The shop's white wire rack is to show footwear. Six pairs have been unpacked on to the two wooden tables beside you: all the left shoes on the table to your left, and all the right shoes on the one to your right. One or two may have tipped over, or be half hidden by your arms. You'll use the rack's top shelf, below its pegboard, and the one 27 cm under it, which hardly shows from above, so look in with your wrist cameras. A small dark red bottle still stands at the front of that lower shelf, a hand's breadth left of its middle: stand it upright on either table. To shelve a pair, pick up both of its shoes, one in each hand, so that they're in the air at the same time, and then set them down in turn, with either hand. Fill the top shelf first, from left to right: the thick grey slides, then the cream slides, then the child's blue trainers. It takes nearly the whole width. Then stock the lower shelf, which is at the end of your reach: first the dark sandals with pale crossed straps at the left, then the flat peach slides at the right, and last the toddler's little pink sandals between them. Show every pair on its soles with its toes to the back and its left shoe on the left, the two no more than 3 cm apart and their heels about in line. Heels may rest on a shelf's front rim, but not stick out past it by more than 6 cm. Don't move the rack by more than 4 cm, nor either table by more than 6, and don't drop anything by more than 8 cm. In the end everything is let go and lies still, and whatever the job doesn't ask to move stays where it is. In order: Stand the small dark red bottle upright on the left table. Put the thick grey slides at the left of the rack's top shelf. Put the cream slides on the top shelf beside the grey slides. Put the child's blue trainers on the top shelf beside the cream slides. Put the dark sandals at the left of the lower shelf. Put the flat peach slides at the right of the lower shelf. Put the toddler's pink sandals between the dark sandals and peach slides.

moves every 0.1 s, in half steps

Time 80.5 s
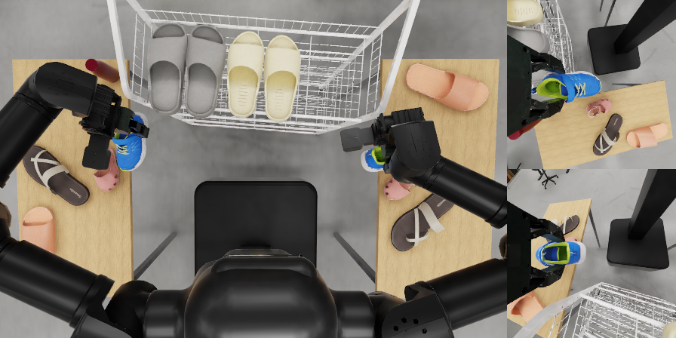C594 R590753239518593468491534594050e627660202 L415747257493598482402497520060e385645219

R432502489502462513490 L563484509496468492490
R432502489502462513490 L563488507494466494490
R430502489502460513490e490496522 L564490509494466494490
R432502489502462513490e488496523 L564492511493466496490
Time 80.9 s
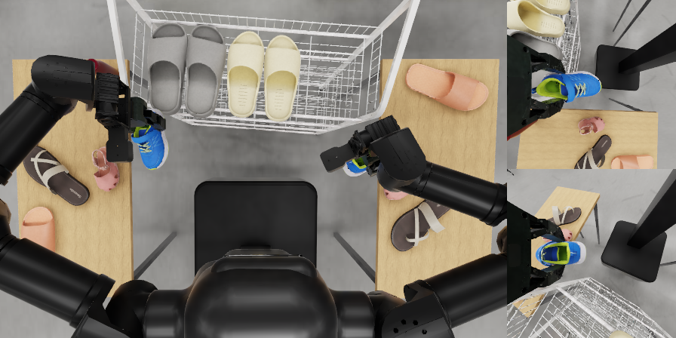C594 R576753238516595475463529588050e625660205 L428744259504597477400503494060e386643221

R435500493500462513490 L566494512492464497490
R439502494499462515490 L566496512491464497490
R441500501502462513490 L564496511491464497490
R445498507504464512490 L564498511491464497490e507512511
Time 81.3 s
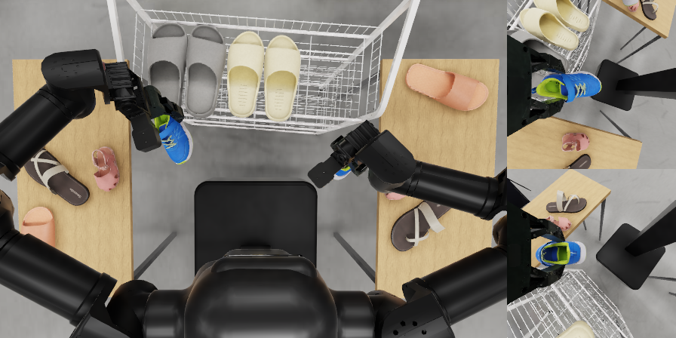C594 R562753237513597481435522573050e623660210 L444742262515595473407505463060e389643224

R450498521505462510490 L564498509489466496490e509514511
R459498533508462509490 L566496510489464496490
R474498552513464506490 L566496512490464499490
R487496563514466503490 L566496512489466496490
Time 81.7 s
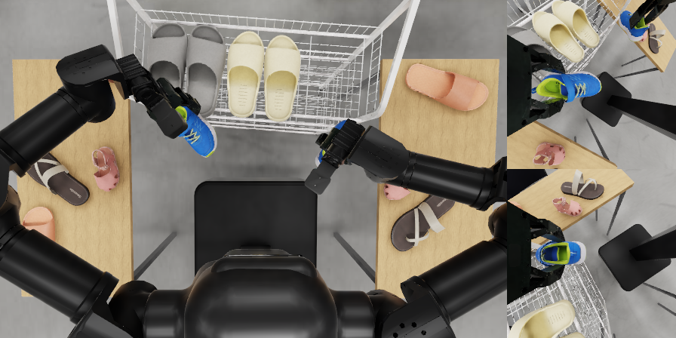C594 R555753245511599492416514553050e620659214 L458741265526592471421503439060e391644226

R499496570513470498490 L568498513489466496490
R508498570514472496490 L566498512491464497490
R517498569514474496490e493502508 L566498510491464497490e511512512
R522498567512476496490e496504507 L564498509489464496490e513514513
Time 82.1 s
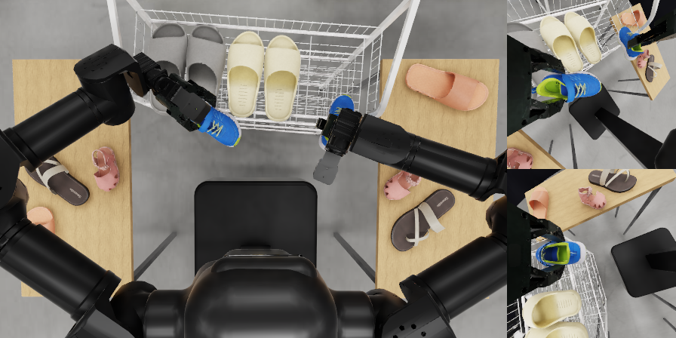C594 R556752260513599505407511535050e618658217 L471741268536589472441499419060e394645229

R524498565510476495490 L567500508489464494490
R523498567511474493490 L566502510491466497490
R524500561511470493490 L539502505494482498490
R525504551507466492490 L513500500
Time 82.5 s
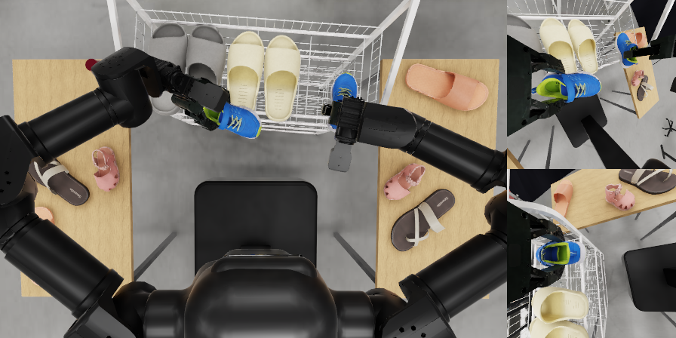C594 R561752273515598516402513515050e617657219 L481741269543587475457495410060e397646232

R523526531502478494490
R518542517501492498490
R513540500
R510532497
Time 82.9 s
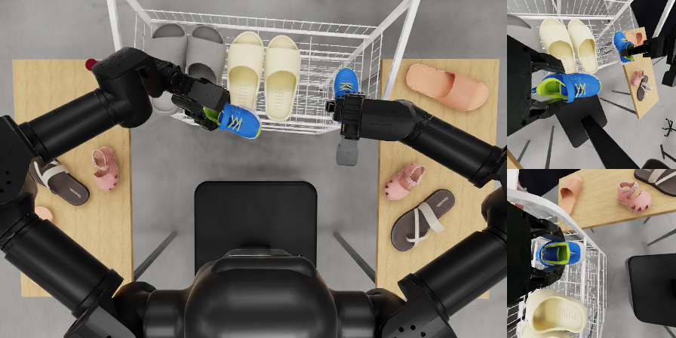C594 R564758276515597518401514509050e615658220 L481741269543587475457495410060e397646232

R508530501
R509530499
R505524498e496520501
R503516499e498516499
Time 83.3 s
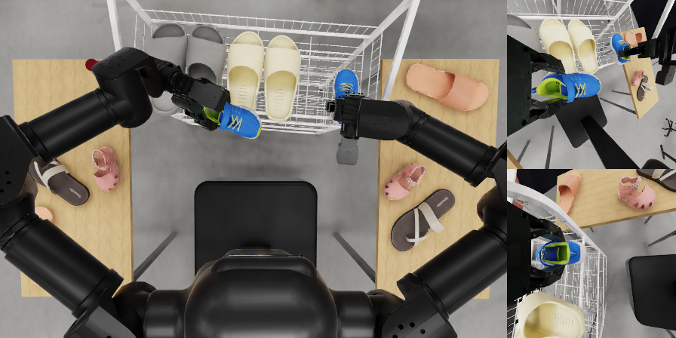C594 R565762277515597518401514509050e615660221 L481741269543587475457495410060e397646232

R503514499
R504514501
R503516499
R503516499
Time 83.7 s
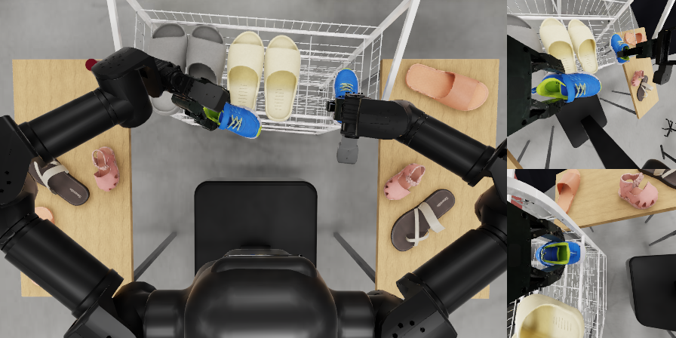C594 R566765277515597518401514509050e615661221 L481741269544587475457495410060e397646232

R503514499
R503508499498500499516
R501504498498500499516
R499504497498500499513
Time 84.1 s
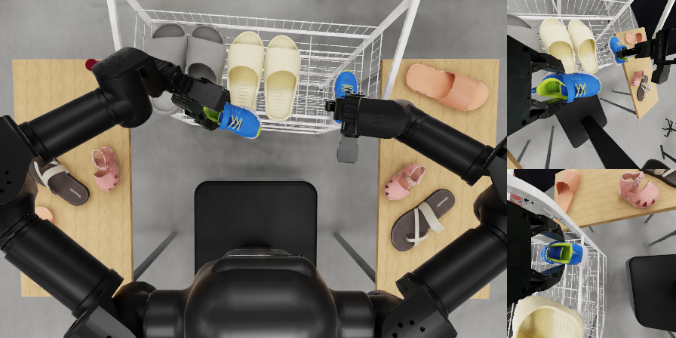C594 R566766277515597517401514509059e614662221 L481741269544587475457495410060e397646232

R499502497498500499506
R501502496
hold
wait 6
R495478496 L521504507496486499490
